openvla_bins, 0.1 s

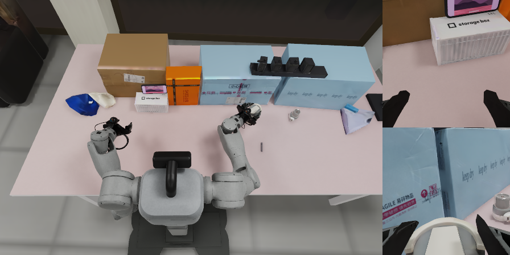R 397 -121 1348, 76 -48 43, 62 74 -27, 65. L -386 -31 1281, 19 -39 90, 97 22 -10, 82. Camera 1276, 2 -48 -88

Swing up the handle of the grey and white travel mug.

129 127 128 122 122 130 255 128 128 128 128 128 128 255
